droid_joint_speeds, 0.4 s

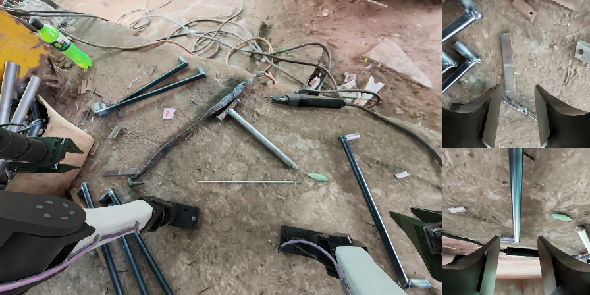R joints -73 71 53 -73 -12 87, 117 -380 118, 19 8 -98, -34 94 1, 46. L joints 66 86 74 -60 -10 -33, 113 509 144, -3 34 -94, 98 18 3, 40. Camera 94 6 551, 28 16 -95, 17 -98 -11

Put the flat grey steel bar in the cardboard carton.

[0.00, 0.00, 0.00, 0.00, 0.00, 0.00, 0.48, 0.00, 0.00, -0.30, 0.14, 0.01, -0.06, 0.53]
